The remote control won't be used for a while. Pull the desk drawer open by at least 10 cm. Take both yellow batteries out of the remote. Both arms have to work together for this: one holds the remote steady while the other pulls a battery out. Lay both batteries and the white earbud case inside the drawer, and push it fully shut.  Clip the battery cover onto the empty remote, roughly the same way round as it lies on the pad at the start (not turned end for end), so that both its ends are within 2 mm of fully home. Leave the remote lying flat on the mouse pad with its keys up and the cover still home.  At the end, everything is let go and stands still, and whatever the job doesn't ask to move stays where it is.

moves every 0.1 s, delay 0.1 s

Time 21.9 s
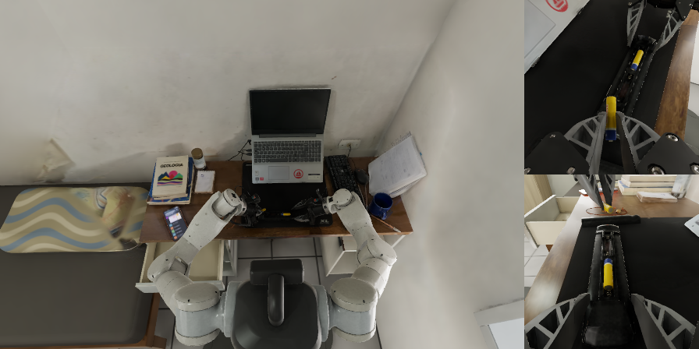C556 R537805402415552501501501600047e599740329 L497794399554579530546502411010e421749314

L452497487504477494491
L451498487504476494491
L450498482504476494491
L447499478503475495491
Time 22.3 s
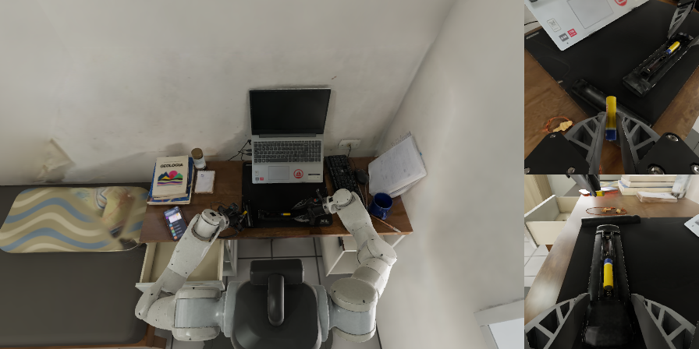C556 R537805402415552501501500600047e599740329 L476794393545572553575502434010e416755288

L446499471502476496491e499496434
L445499465502476497491e501489434
L445500460501478499491
L449501455500480499491
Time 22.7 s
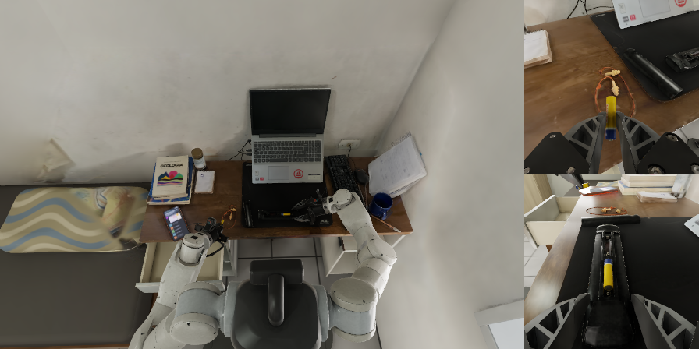C556 R537805402415553501501500600047e599740329 L450794378523568570595500469010e419753257

L449503455499480500491
L449505456499481500491
L456518466497486501491e510479466
L463531474495491501491e501485484
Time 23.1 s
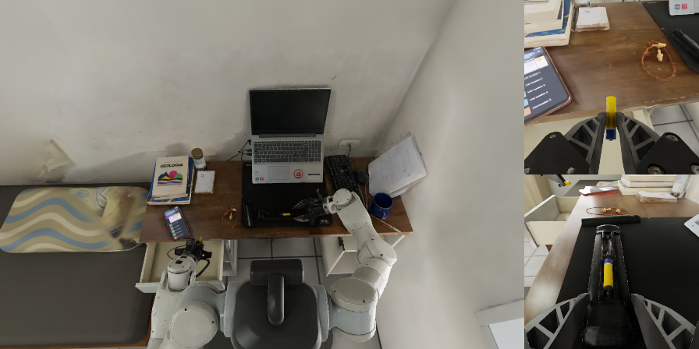C556 R537805402415553501501500600047e599740329 L432797361506569572600500492010e426747238

L471548486493497501491
L477561494491501501491
L486564498489502500491
L491562499486502501491
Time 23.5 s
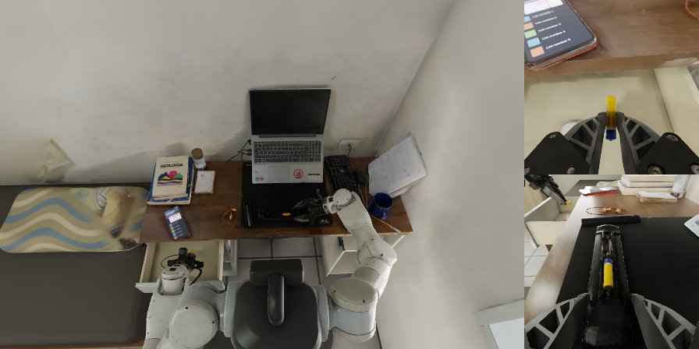C556 R537805402415553501501501600047e599740329 L421821355503578563600500495010e423746240

L496548500489501501491
L498535501492500500491
L500526500495500500491
L499519502
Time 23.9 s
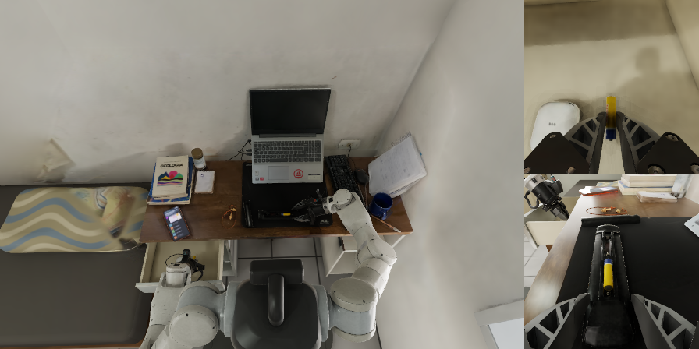C556 R537805402415553501501501600047e599740329 L420838355503585552600500494010e421751249

L500510501499500500514
L500503501499500500511
L500499502500500500507
hold
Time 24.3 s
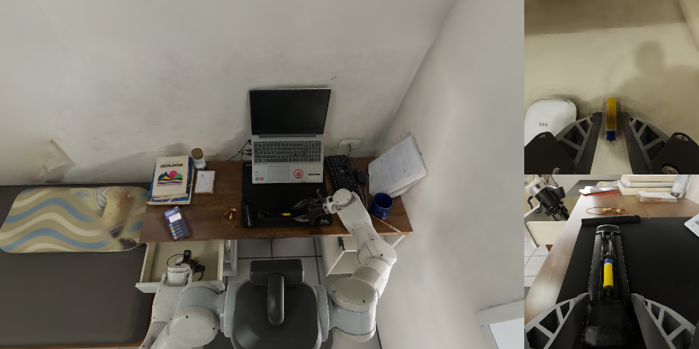C556 R537805402415553501501501600047e599740329 L420840355503586551600500494020e421752250

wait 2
L500492501
L500484501
L501464501504499500500
L503449501508498499500
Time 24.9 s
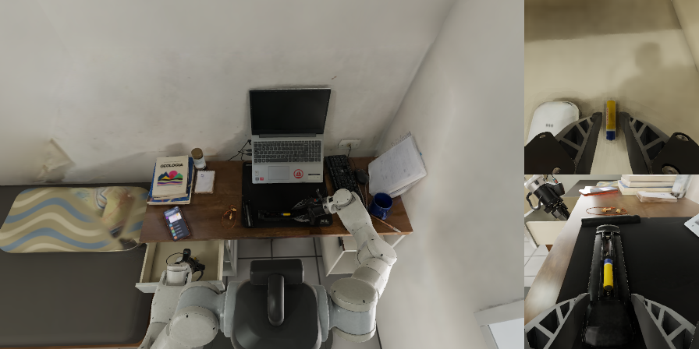C556 R537805402415553501501501600047e599740329 L420835355503586552600500495020e421751248

L507437501512497499505
L508431500515496499505
L515436505515500498506e507482474
L519444510513503499500e502485484
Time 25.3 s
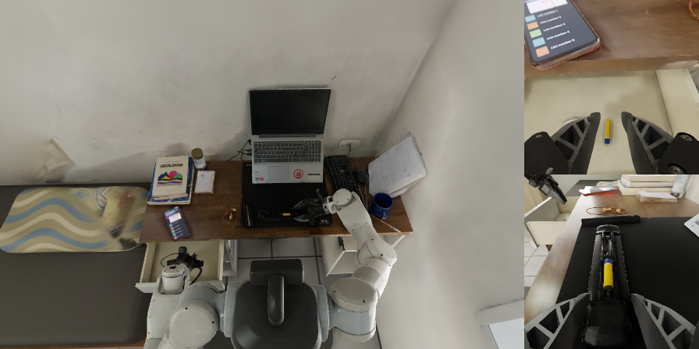C556 R537805402415553501501501600047e599740329 L422810355501575566600500499025e425745238

L531461522511509499500
L542474532510514498500
L550485539509519497500
L554492542508521497500
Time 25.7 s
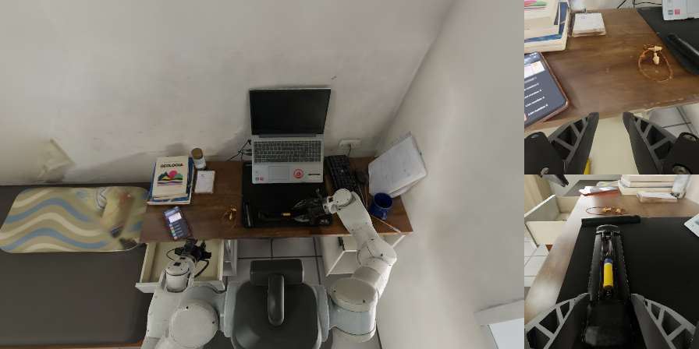C556 R537805402415553501501501600047e599740329 L437795366514564576598499482028e421744240

L555496540506523499500
L556496538505524500500
L555497532502524503500
L555498526500525505500
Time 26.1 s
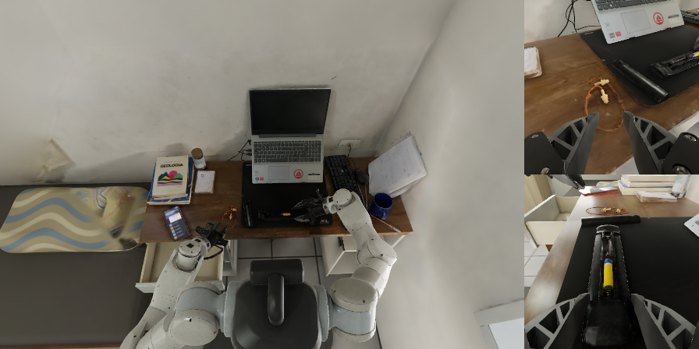C556 R537805402415553501501501600047e599740329 L464793384544558569584501446028e412749266

L552498520498525506500
L548500516497524507500
L547499514497523508500
L546500512496523509500
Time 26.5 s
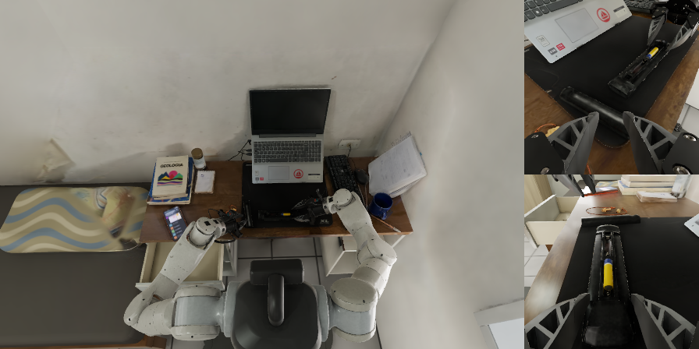C556 R537805402415553501501501600047e599740329 L483793391559565549561504421028e411750289

L546499512496523509500
L545500512495523509500
L546500512495523509500
L546501513496523509500
